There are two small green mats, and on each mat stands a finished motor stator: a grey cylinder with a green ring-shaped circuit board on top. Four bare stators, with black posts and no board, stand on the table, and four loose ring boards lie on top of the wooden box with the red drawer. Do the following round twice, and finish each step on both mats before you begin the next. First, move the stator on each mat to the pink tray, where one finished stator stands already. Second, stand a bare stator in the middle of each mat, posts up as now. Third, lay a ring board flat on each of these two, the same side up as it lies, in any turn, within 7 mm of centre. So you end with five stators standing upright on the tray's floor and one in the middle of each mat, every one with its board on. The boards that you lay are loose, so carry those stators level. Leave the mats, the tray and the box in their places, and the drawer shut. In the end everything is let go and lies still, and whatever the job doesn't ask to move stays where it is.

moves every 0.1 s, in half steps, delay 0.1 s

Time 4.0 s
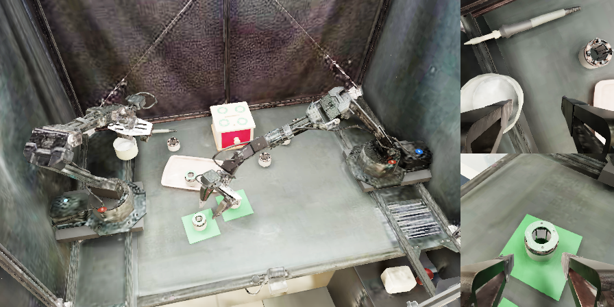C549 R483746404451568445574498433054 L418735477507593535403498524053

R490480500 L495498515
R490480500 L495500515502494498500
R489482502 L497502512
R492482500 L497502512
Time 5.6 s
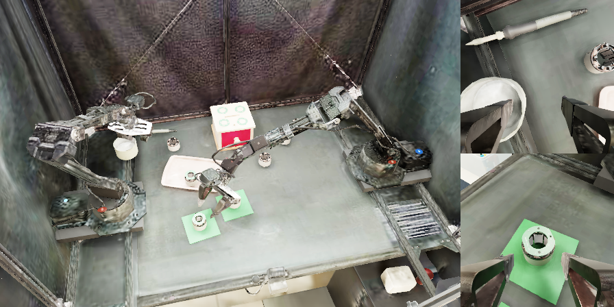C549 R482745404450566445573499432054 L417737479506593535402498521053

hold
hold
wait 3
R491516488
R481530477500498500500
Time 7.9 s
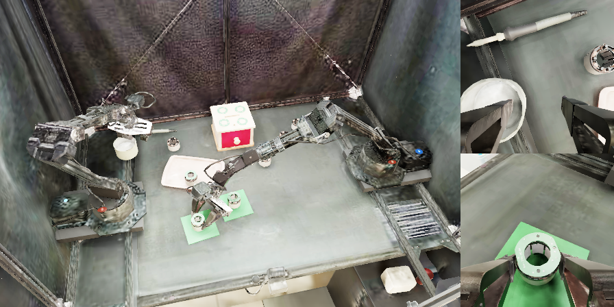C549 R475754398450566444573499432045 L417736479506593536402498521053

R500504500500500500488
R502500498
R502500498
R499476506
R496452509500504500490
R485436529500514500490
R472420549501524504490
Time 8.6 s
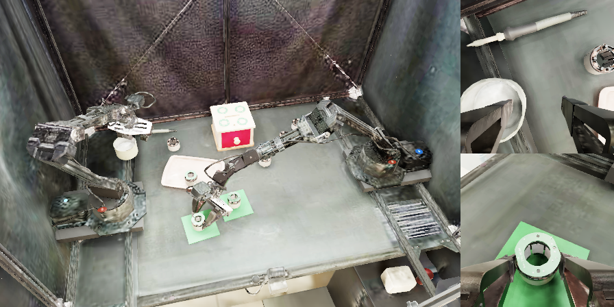C549 R476753399451568445572497431045 L417736479506593536402498521053

R460410567500532508490
R453412580500538508490
R450420593502544509490
R449426599502546511490
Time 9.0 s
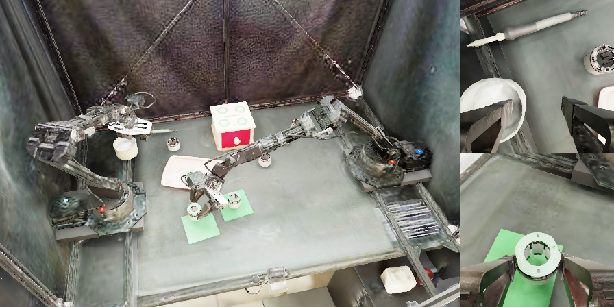C549 R472748406443569456558496419045 L417736479506593536402498521053

R446422594503544513490
R446422592503544513490
R446422594503546513490
R445430596505546513490
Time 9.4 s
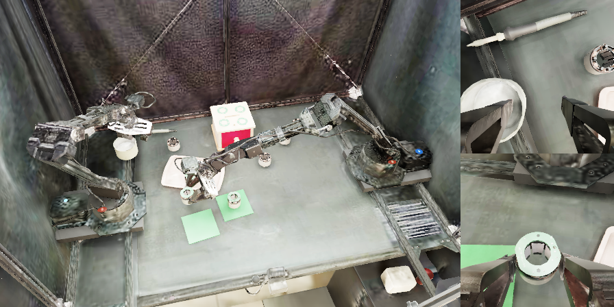C549 R465744419434570474533496406045 L417736479506593536402498521053

R447440597506544512490
R451460600506542510490
R453484600506542508490
R453496598507540506490
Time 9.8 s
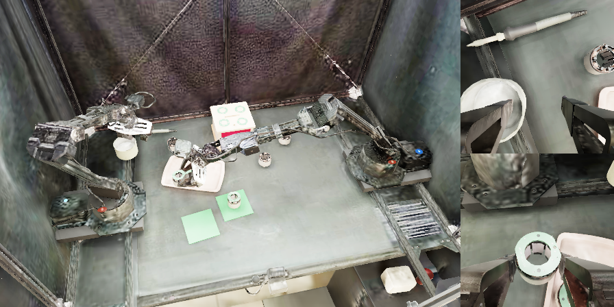C549 R457738433427568494506497400045 L417736479506593536402498521053

R460514587507536506490
R467522575505532505490
R478516552505522505490
R483512537505514505490
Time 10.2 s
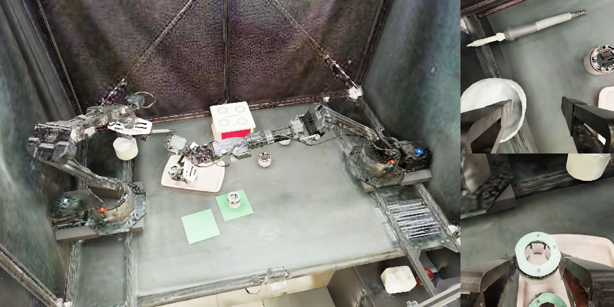C549 R451745444428568511485499401045 L417736479506593536402498521053

R486508527503510505490
R486506526503510507490
R489500520503508507490
R490496516503504507490
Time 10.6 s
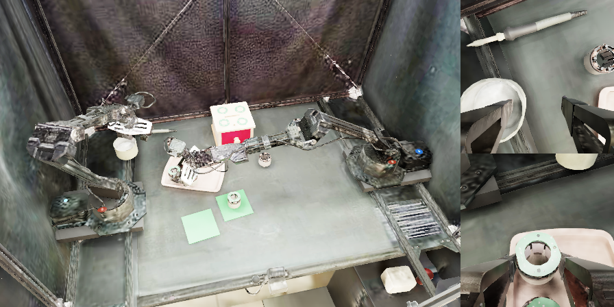C549 R450751446429568516479501402045 L417736479506593536402498521053

R489492514503500507490
R489492512501500506490
R491486514501502506490
R491480514501502506490
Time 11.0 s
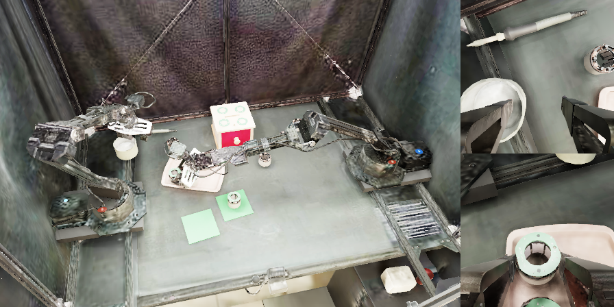C549 R450753447429568516478501402045 L417736479506593536402498521053

R491478514501502506490
R491480514
R493482515
R493482515
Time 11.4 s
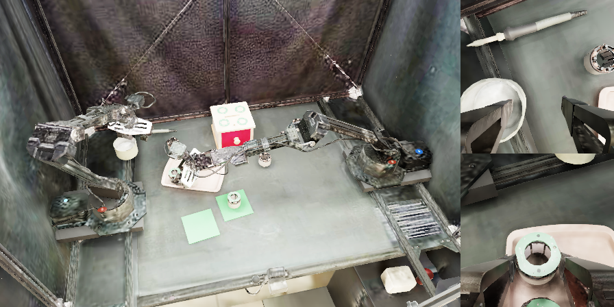C549 R450753447428568516478500402045 L417736479506593536402498521053

R493482515
R495488511
R496494507
R497502505
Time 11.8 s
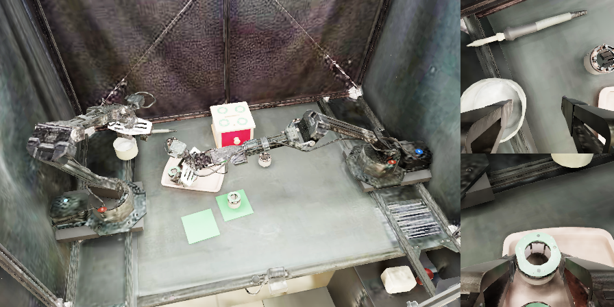C549 R449753448427567517477500403045 L417736479506593536402498521053

R498504500
R500504500
R500504500
hold
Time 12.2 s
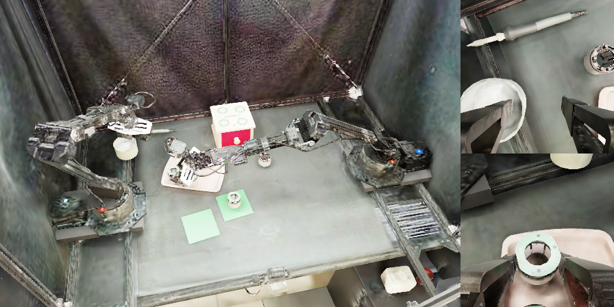C549 R449753448427566517477500403045 L417736479506593536402498521053

R500504502
hold
hold
hold
hold
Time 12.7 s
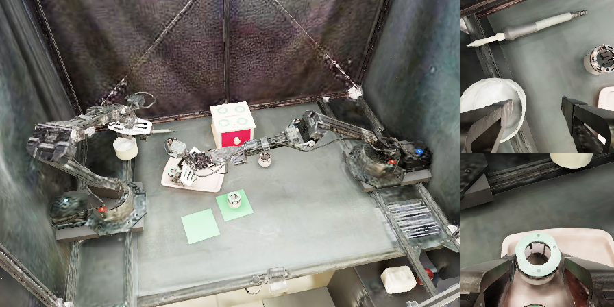C549 R449753448427566517477500403045 L417736479506593536402498521053

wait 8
R500498500500500500514
R500496500500500500509
R502500500500500500507
hold
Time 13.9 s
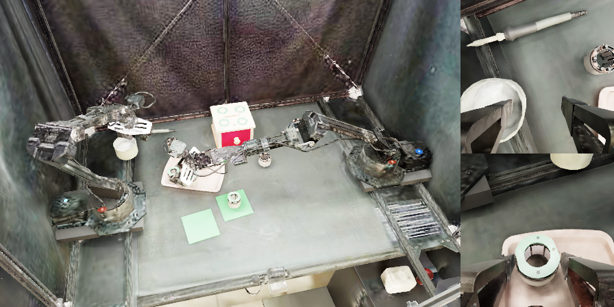C549 R449753448427566517477500403052 L417736479506593536402498521053

hold
R502502498
R500486502
R498468500
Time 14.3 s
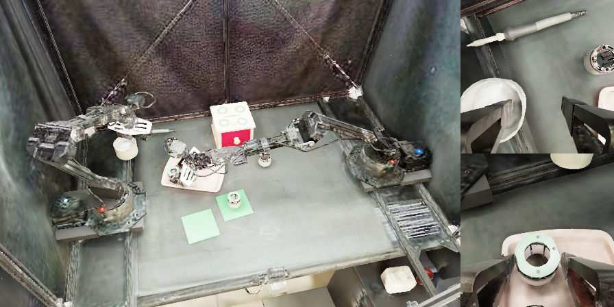C549 R449753448427566517477500403052 L417736479506593536402498521053

R494438499
R493412496
R518412486499486504500
R545422475499474504500
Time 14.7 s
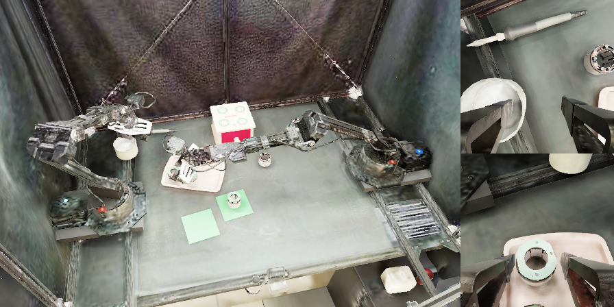C549 R450748448429568517478501402052 L417736479506593536402498521053

R564444471499464504500
R572464471497460503500
R573480476498460502500
R573484477496460501500
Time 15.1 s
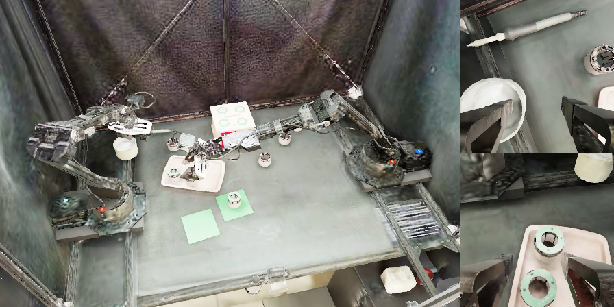C549 R461741443427568500503503400052 L417736479506593536402498521053

R568488479494460501500
R566490478490462500500
R565488478488464499500
R567490476488464497500
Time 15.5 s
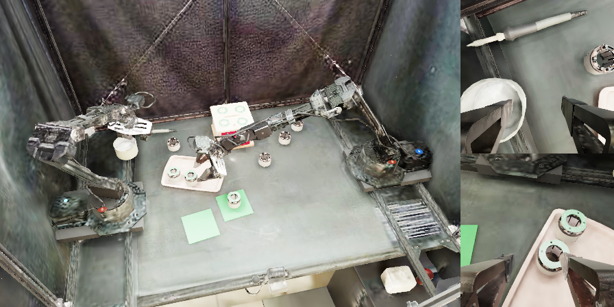C549 R474740438431569479533505406052 L417736479506593536402498521053

R567492474490462498500
R568494472493460496500
R568496472493460496500
R570496473493458496500
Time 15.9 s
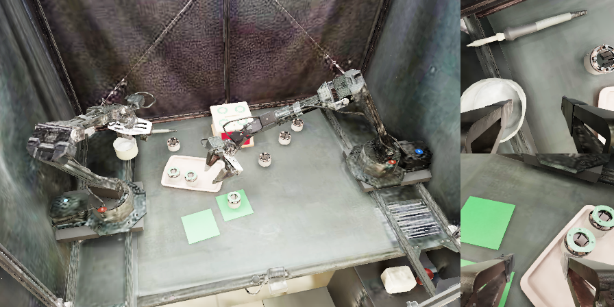C549 R485739434439569460557502418052 L417736479506593536402498521053

R572496473495458497500
R572500473495458497500
R548500480497474497500
R543502483497480497500
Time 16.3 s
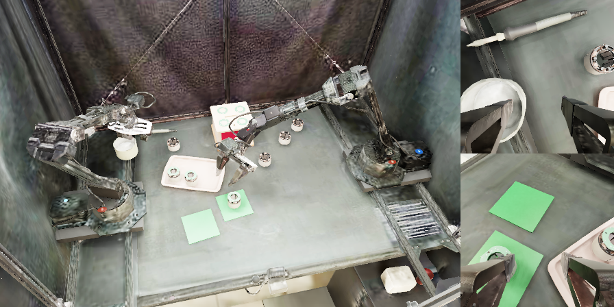C549 R497739431452569446576501435052 L417736479506593536402498521053

R543504483497478497500
R534504487497484497500
R529506490497488497500
R529506490498488500500
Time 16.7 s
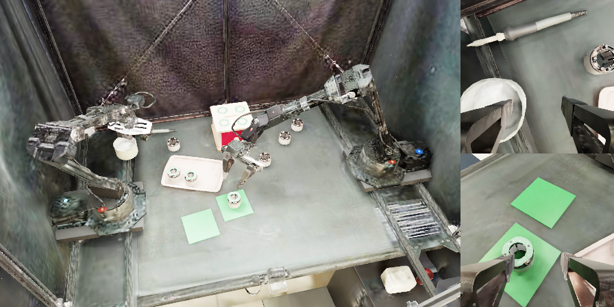C549 R503739429459569440583500444052 L417736479506593536402499521053

R525506491497490497500
R518506494496492499500
R518510494497492497500
R515508495
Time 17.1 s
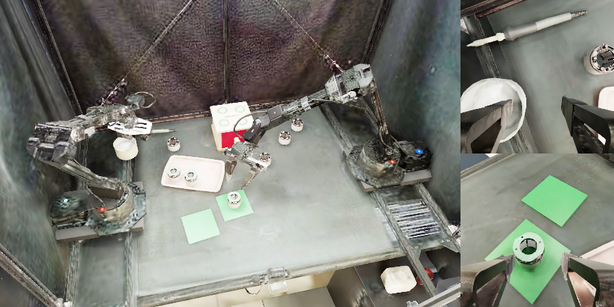C549 R507740428463569438586500449052 L417736479506593536402499521053

R513508495
R513512495
R509512496
R507512495
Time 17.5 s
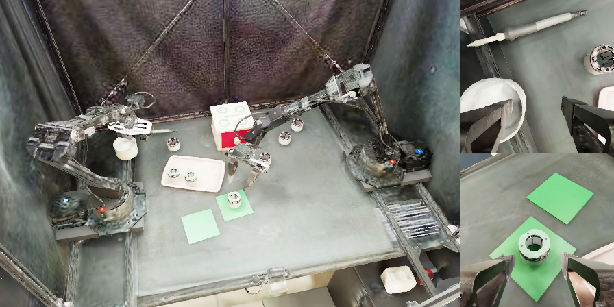C549 R508742427465569437587499450052 L417736479506593536402498521053

R505514495
R507518495
R507516497
R507516495
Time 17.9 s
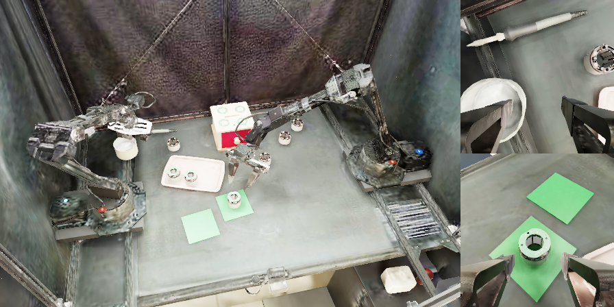C549 R508742427464569437587500450052 L417736479506593536402499521053

R507514495
R505512495
R505514497
R505514495
R505512497
R505512497
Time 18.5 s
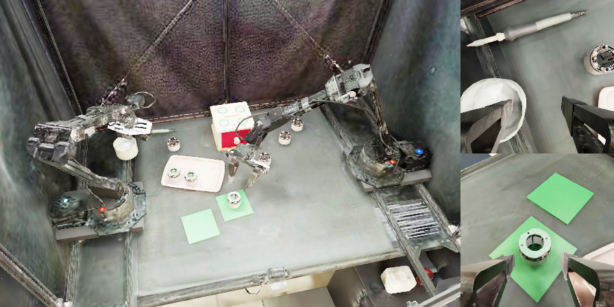C549 R509743427464569437587500450053 L417736479506593536402499521053

R505510497
R502506498
R500502498
hold
